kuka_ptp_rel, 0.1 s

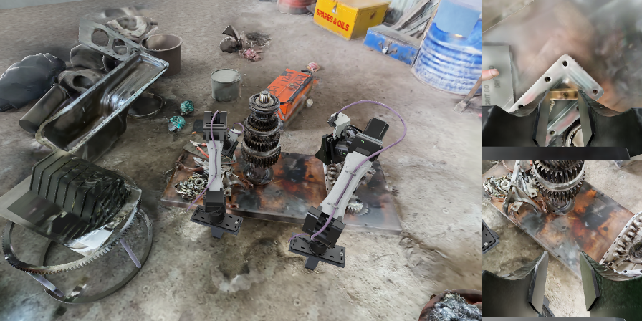R joints -18 55 84 -82 -55 -47, 182 -137 446, 58 68 -46, 76 -65 0, 41. L joints 19 133 78 -7 19 31, 458 325 23, 51 -18 -84, -30 -95 2, 36. Camera -552 -68 1095, 67 21 -72, 31 -95 1

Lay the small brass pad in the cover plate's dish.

R: GRIP(41.7)
L: PTP_REL {A1 -0.11, A2 0.34, A3 0.59, A4 -0.24, A5 -0.06, A6 -0.10}
L: GRIP(24.9)
